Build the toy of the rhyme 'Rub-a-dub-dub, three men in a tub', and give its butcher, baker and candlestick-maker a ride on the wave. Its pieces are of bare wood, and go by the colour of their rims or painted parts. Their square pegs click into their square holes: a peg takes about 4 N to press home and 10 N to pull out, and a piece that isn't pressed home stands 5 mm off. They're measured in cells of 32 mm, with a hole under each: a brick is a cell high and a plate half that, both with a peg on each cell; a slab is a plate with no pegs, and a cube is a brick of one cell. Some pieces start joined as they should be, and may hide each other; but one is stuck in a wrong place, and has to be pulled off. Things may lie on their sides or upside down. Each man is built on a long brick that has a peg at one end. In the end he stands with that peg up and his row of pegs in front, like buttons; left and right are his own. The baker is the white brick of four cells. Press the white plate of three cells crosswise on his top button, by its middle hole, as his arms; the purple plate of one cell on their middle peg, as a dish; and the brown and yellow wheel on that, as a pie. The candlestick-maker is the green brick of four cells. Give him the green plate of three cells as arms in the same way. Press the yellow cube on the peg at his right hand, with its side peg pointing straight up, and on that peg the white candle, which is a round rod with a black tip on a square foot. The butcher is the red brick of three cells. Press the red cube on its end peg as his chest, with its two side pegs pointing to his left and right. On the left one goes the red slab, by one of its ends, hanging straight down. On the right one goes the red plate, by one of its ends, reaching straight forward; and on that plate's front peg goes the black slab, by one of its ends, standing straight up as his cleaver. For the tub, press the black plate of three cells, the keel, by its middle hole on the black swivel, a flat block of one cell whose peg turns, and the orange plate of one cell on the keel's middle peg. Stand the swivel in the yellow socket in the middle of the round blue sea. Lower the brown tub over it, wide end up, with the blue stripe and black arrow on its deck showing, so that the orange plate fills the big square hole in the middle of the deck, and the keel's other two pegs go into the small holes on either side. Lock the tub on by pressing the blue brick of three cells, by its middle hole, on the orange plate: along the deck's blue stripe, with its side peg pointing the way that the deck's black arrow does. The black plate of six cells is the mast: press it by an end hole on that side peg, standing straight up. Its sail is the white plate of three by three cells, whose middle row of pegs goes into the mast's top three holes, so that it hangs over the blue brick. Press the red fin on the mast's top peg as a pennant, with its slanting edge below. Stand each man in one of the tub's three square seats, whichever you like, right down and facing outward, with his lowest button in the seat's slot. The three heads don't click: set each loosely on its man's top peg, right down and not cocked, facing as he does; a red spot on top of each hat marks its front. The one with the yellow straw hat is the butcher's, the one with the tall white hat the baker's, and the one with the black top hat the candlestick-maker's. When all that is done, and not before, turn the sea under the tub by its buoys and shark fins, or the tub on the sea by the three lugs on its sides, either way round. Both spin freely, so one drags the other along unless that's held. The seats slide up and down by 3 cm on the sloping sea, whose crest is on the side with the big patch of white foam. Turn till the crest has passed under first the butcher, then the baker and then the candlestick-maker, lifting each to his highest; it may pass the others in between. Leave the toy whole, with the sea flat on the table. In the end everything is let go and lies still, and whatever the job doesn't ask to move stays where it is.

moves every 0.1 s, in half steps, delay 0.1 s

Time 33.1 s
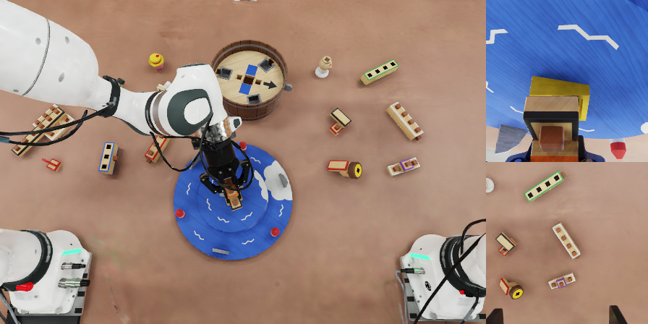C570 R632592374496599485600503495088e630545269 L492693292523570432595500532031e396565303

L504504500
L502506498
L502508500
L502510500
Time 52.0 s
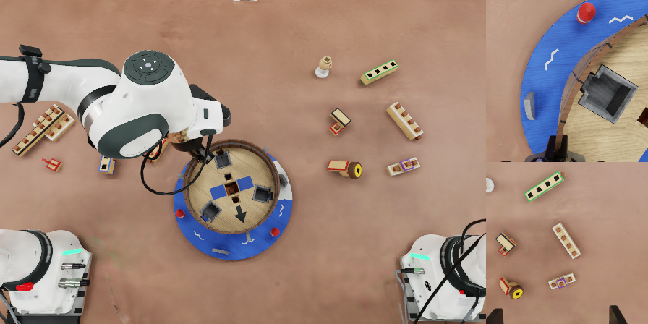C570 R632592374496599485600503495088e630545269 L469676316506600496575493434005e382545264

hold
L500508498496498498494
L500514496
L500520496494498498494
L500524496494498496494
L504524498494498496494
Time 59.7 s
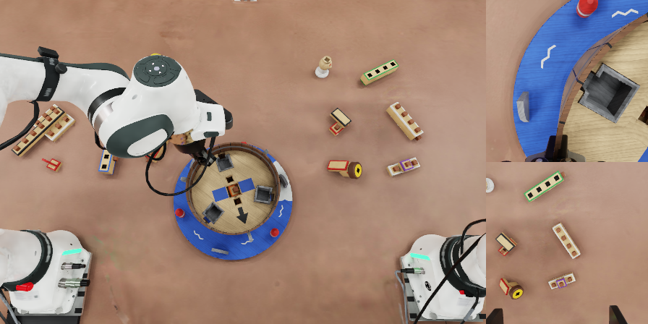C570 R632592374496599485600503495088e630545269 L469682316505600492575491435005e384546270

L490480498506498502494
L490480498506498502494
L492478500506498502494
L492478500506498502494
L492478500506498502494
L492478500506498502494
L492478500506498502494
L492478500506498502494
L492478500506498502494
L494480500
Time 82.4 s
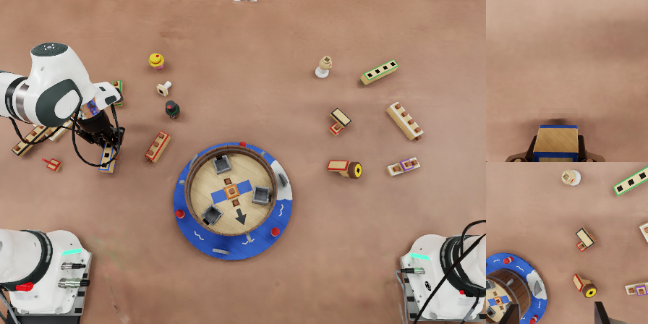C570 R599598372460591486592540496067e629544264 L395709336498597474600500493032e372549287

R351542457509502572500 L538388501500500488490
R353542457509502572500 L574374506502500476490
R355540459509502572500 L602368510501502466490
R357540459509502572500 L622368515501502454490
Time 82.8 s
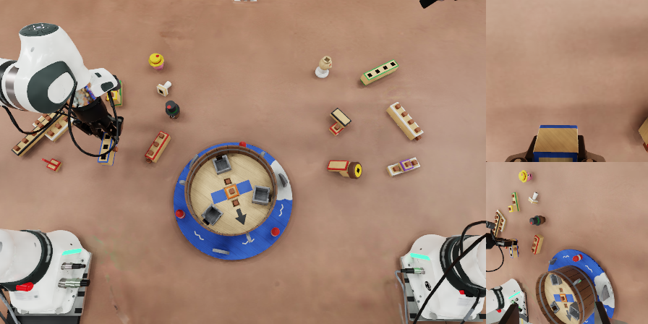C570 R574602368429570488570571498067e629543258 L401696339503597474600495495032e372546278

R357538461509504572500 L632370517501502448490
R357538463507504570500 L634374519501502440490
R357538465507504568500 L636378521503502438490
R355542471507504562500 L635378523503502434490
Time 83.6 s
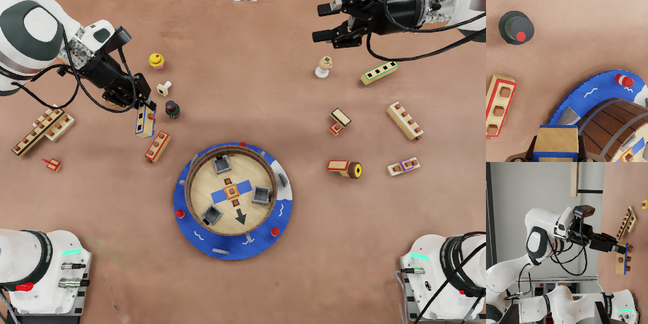C570 R529609359401508490508600504067e625544265 L440664347554581477583444497032e372544268

R408528492502502522500 L637378533506500426490
R426516496500502512500 L637380537506500426490
R436506501500502506500 L639384541506500426490
R450502505 L639386547507498428490
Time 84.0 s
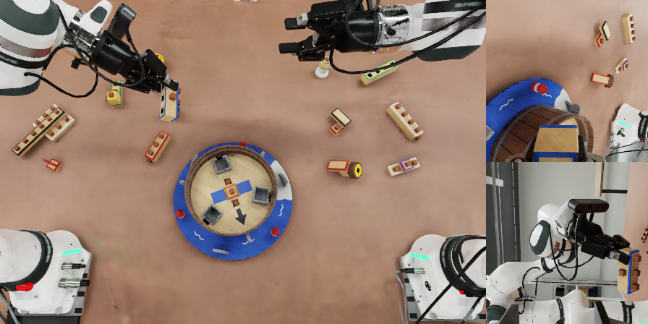C570 R515613356401497490496600505067e621546272 L459647350578559479560420498032e373544269

R458506507 L641388551507498430490
R472510509 L639388553507498436490
R482514510 L641386551507498438490
R490516510 L629392549507498446490
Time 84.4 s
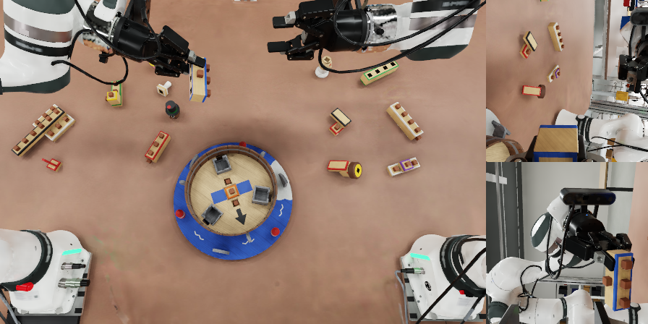C570 R510611356401495489495600505067e619547273 L479632355592532480533406498032e375546276

R492516510 L619398548509498452490
R494516510 L597414544507496460490
R494516510 L581422540507496466490
R494514506 L559438535507496474490
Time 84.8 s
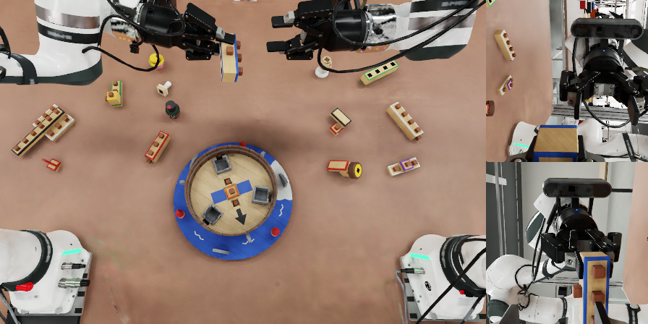C570 R510612356401496490495600505067e619547274 L495621359597515480515401498032e378548283

R494510504 L543450529508496478490
R496506502 L527462525508496482490
L516470520506496484490
L510474518506496486490
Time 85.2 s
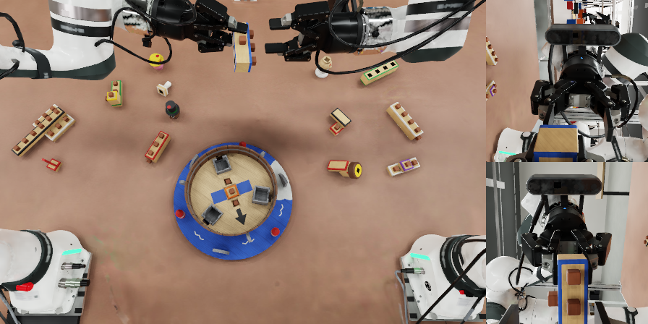C570 R509614357400496491496600505067e619547274 L500617361597511480510401497032e380550286

L508474516506494486490
L508474516506494486490
L508474516506496486490
L506480512506496490490
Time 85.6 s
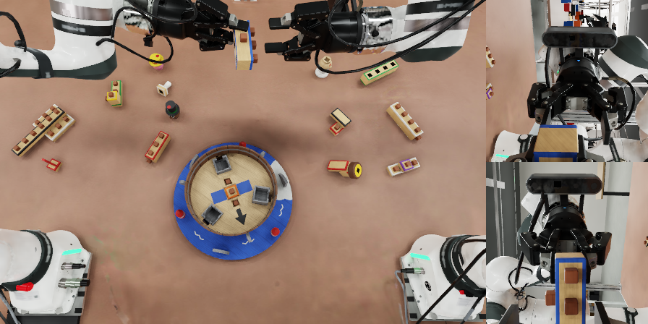C570 R509613357400496491496600505067e619547274 L501615362598509481508400497032e380550286

L504486510504498494490
L502492506
L500496504
hold
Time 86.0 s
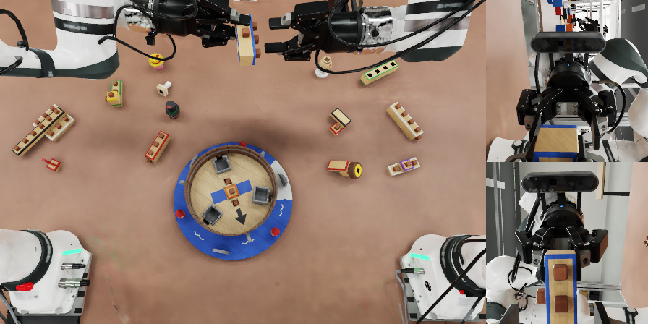C570 R509613357400496491496600505067e619547274 L502613363598506482505400495032e380550287

hold
hold
hold
hold
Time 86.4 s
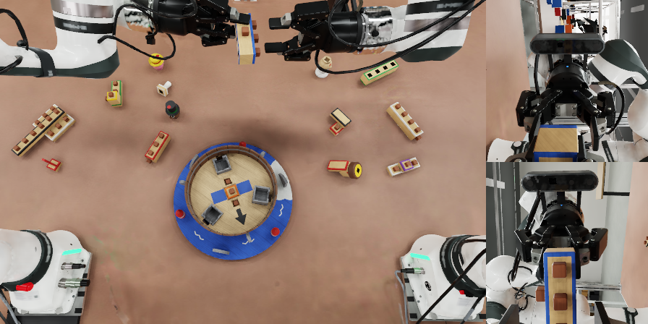C570 R509613357400496491496600505067e619547274 L502613363598505483505400495032e380550287

hold
R494498498
R488498496
R474496495
R460494493
R462496495502498500500
R462496495
R466500499
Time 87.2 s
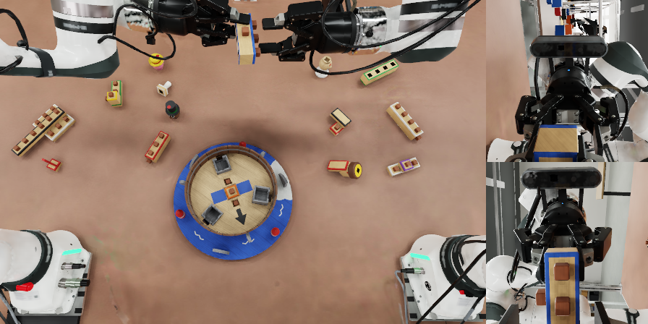C570 R505613356400497491496600505067e618547274 L502613363598505483504400495032e380550287

R468502503
R472502503
R474502501
R474502501
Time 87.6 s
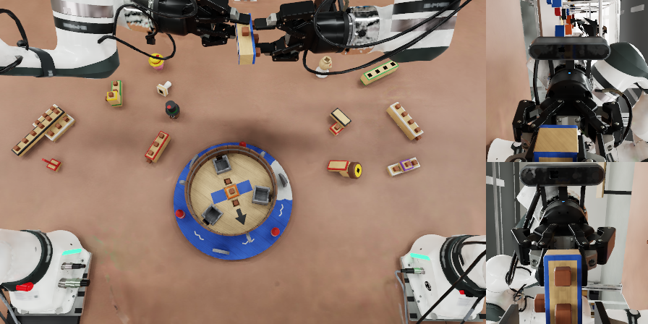C570 R501612356401497490496600506067e617548275 L502613363598505483504400495032e380550287

R478502500
R478502500
R478502500
R482502502
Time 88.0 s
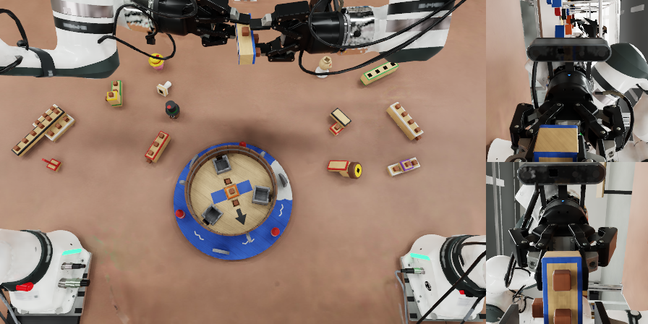C570 R499612355401497490496600505067e616548275 L502613363598505483504400495032e380550287

R484502502
R488502502
R490502502
R490502502
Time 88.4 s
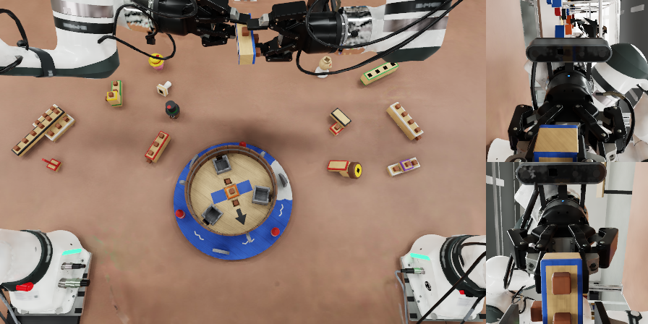C570 R498612355401497490496600505067e616548276 L502613363598505483504400495032e380550287

R492502500
R492502500
R494500500
hold
hold
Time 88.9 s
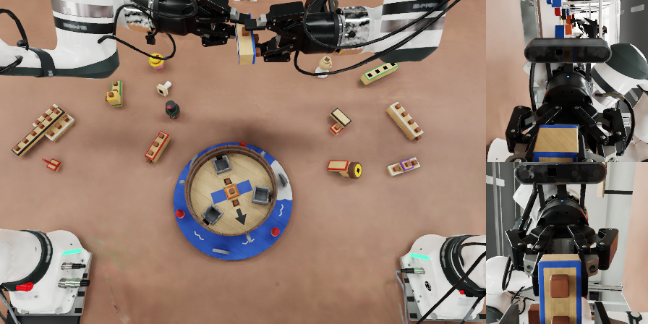C570 R497612355401496490496600506067e616548276 L502613363598505483504400495032e380550287

hold
hold
hold
R502500500500502500460
R502500500500502500460
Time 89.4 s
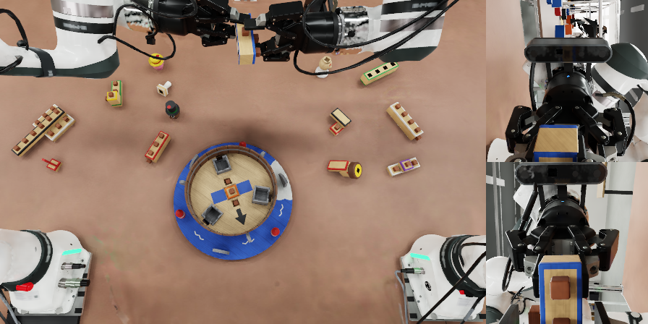C570 R497612356401496490496600506066e615548277 L502613363598505483504400495032e380550287

R502500498500500500460
R502500496500500500460
R502502496500500500460
R502502496500500500460
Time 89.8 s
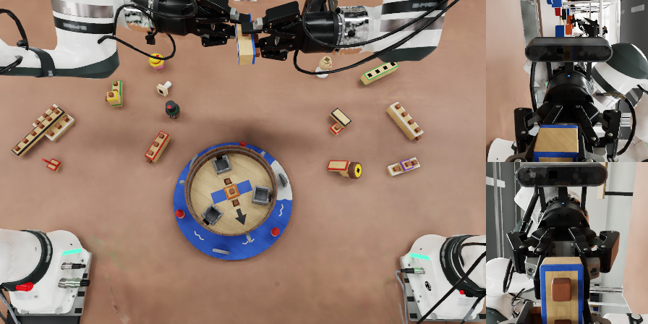C570 R497612356400496491496600506043e615548277 L502613363598505483505400495032e380550287

R502502496500500500460
R502502496
R502502496
R502502496
R502502496
R502502496
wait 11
L500498500500500500523
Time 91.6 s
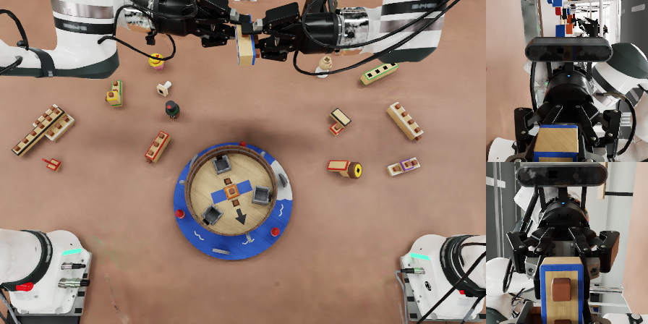C570 R497613356400496491496600506043e615548277 L502614363598506482505400495032e380550287

L500498500500500500523
L498498500500500500523
L498498502500500500517
R498490504
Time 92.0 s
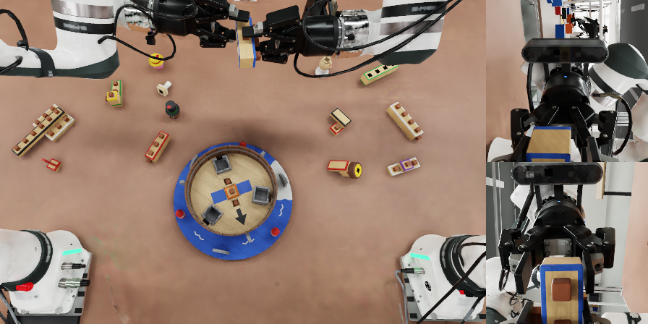C570 R497614355400497491496600505043e615548276 L502613363598505482505400495053e380550287

R498486504
R498486504
R498490506
R498494506
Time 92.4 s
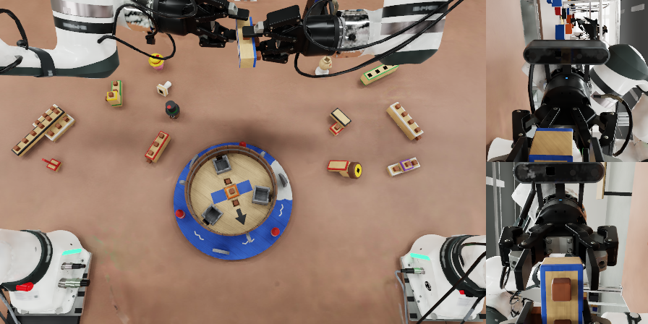C570 R497613355400496491496600506043e616548276 L502613363598505482505400495055e380550287

R498498506
R498500506
R498500506
R498500506
R498502504
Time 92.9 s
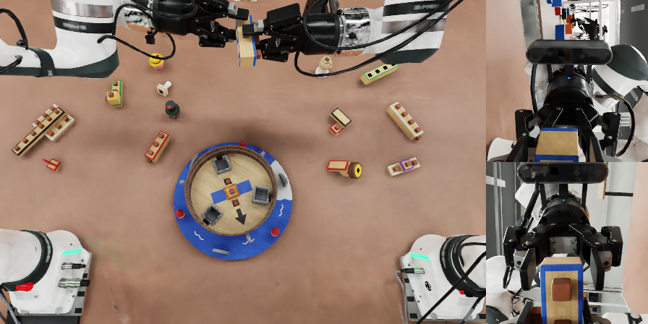C570 R497612355400496491496600507043e616548276 L502613363598505482505400495055e380550287

R498502504 L494502500
R498504504 L486500500
R498504504 L476500502
R498504504 L470500503
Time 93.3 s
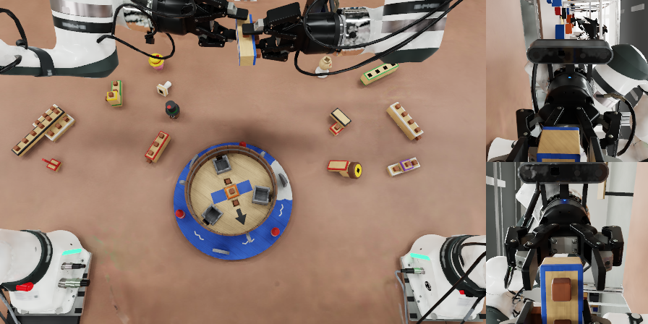C570 R497612355400496491496600506043e616548276 L501613363598505482505400495055e380550287

R498504502 L456500503
R498504502 L446500503
L448500499
L456500497
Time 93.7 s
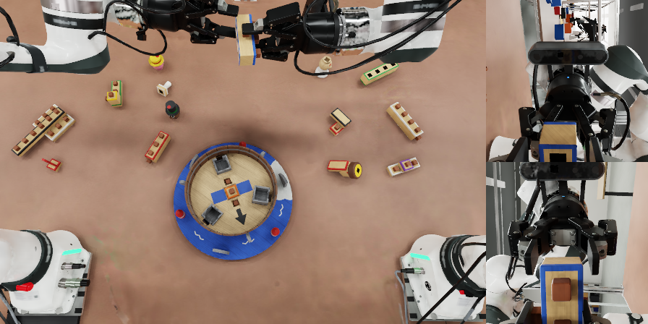C570 R497612356400496491496600505043e616548276 L496613365598505482504400495055e379550287

R510500496502498500490 L464502495
R518500492504496498490 L468504493
R546500481510490494490 L456522499502500508500
R571500469514486490490 L444540505506500514500
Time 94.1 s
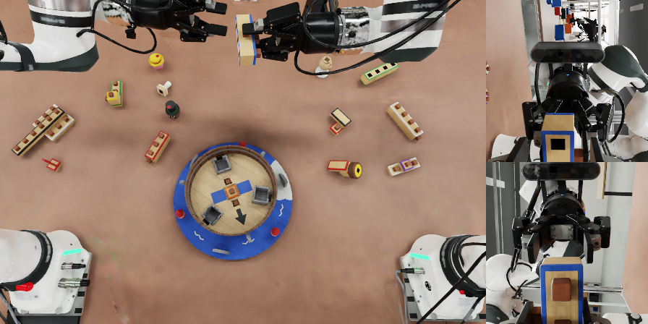C570 R498613356401497490497600506043e616548276 L490613366598506482505400495055e377549286

R605496456524478486490 L426570514511502526500
R633490441532474481490 L414592522515504536500
R638488409539468475490 L409612528519504550500
R632488383545464473490 L409624536523504560500
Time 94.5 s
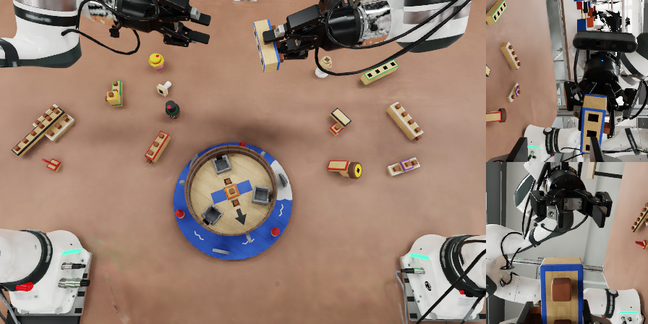C570 R510615352403507478503599516043e619547274 L480623368596520479518402489055e375549286

R601490350553458469490 L413628538527506565500
R574492328559454467490 L417624542529508569500
R544496319563452465490 L421620544531508571500
R526498315565450465490 L425620546532508573500
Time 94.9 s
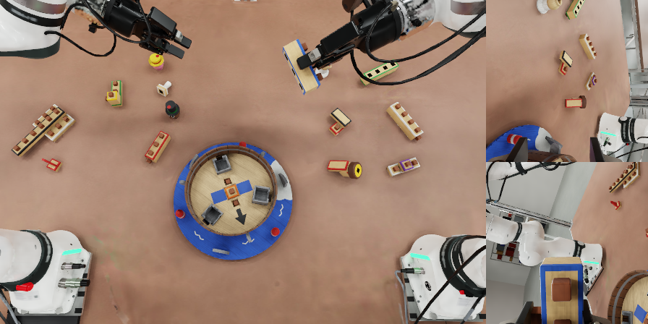C570 R525614333415533460513589544043e624544259 L461646374578559481554420474055e375549286

R508508318565448465490 L429622545532510573500
R498520326567448465490 L431626543531510571500
R487540344567448465490 L431634543529512569500
R479556356567448465490 L429644543529512567500
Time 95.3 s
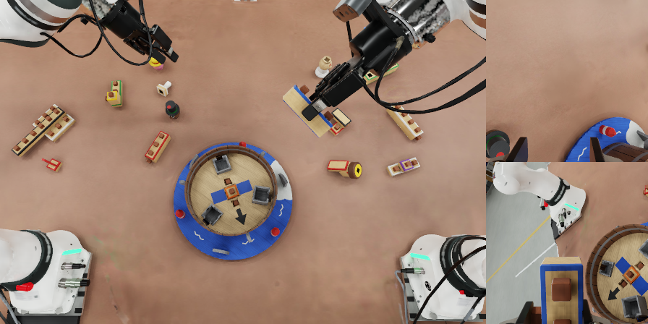C570 R524613311433557452513572568043e627543243 L449660379551585488577448462055e377550287

R465580379565448465490 L429648541525512563500
R456596397565448465490 L431648539525510557500
R444614425563448465490 L441638535519510548500
R435622447561448465490 L451628531517508538500
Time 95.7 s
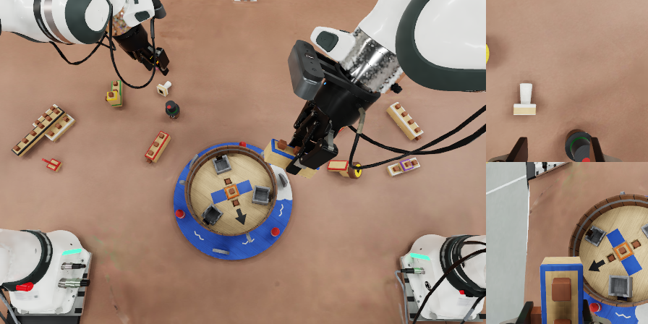C570 R517626290463585463500540592043e625545235 L434682386515599500587487453055e381554294

R423626470555450465490 L470612523511508526500
R412628482549450467490 L484600516508506516500
R408624490539456471490 L500576510504504508500
R408618494530462477490 L508558508
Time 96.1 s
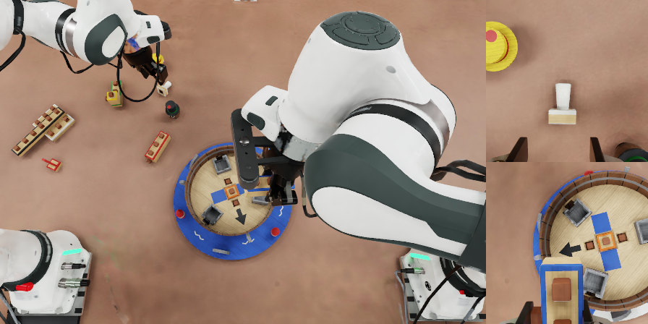C570 R508643286485598484484513598043e619545240 L429694388504600504587499451055e385558300

R418604496520470482490 L512538506
R430592497514476486490 L514524506
R444580495508482490490 L516516508
R456572491506486494490 L516514508
